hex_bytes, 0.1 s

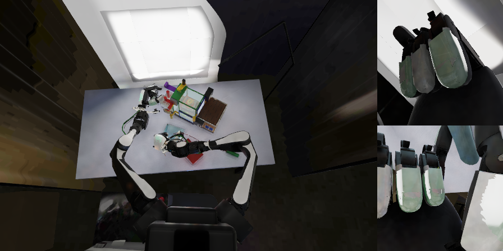R -114 1147 318, 8 98 -17, 95 -12 -27, 33, tips 45 105 74, 49 47 79, 24 79 11, 36 79 -5, 51 78 -21. L -158 1019 594, 84 -47 28, -31 1 95, 35, tips 20 -106 68, 22 -44 71, 16 -78 7, 32 -76 -5, 50 -74 -17. Camera 1191, 0 94 35, 100 -1 0

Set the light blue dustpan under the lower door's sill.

86F83280380B800864FFF800800800800800800800800800800800800800800800800800800800800800942800800800800800800800800800800800800800800800
